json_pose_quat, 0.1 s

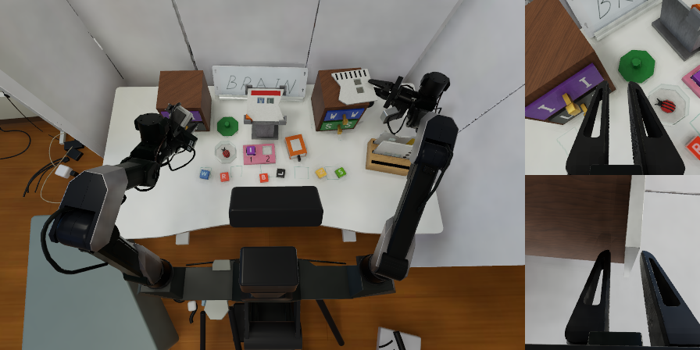R 566 -365 172, 52 85 -11, 6 9 99, 28. L 407 210 228, 77 -37 -51, -53 -82 -21, 20. Camera -10 8 983, 32 0 -95, -2 -100 0
{"right": {"position": [0.566, -0.365, 0.172], "rotation": [0.179, 0.201, 0.716, 0.644], "gripper": 0.028}, "left": {"position": [0.407, 0.210, 0.228], "rotation": [0.048, 0.817, -0.297, 0.491], "gripper": 0.020}}

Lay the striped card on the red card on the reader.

{"right": {"position": [0.566, -0.361, 0.173], "rotation": [0.176, 0.204, 0.716, 0.645]}, "left": {"position": [0.380, 0.229, 0.232], "rotation": [0.050, 0.849, -0.232, 0.471]}}
